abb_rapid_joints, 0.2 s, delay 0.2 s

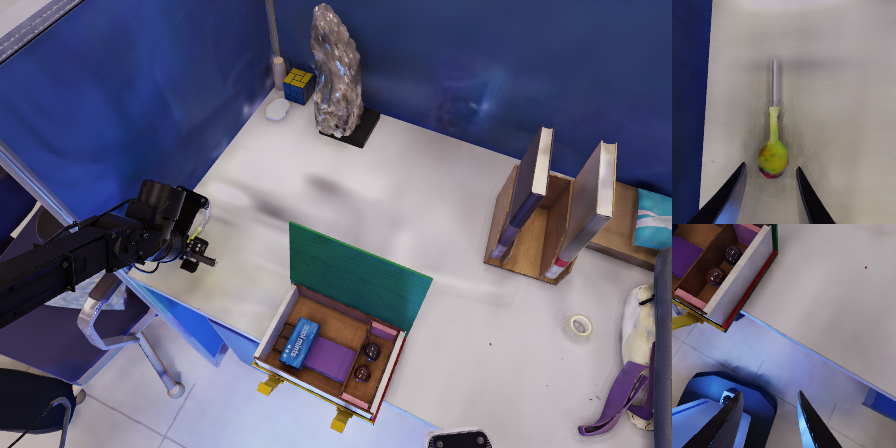R joints 27 44 34 -42 7 7, 210 -207 102, 55 19 -82, 33 -95 0, 40. L joints -2 113 79 -27 -12 8, 468 297 28, 44 14 -89, -12 -97 -21, 38. Camera 166 -77 747, 50 13 -86, 24 -97 0
T_ROB_R: MoveAbsJ [27.1,44.1,33.6,-42.2,6.9,7.4], vmax, fine, tool0;
T_ROB_R: g_MoveTo 40.5;
T_ROB_L: MoveAbsJ [-1.6,112.5,78.6,-26.9,-11.9,8.3], vmax, fine, tool0;
T_ROB_L: g_MoveTo 37.9;

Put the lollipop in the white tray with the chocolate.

T_ROB_R: g_MoveTo 40.4;
T_ROB_L: MoveAbsJ [-1.3,114.3,79.1,-25.6,-11.7,8.7], vmax, fine, tool0;
T_ROB_L: g_MoveTo 37.5;
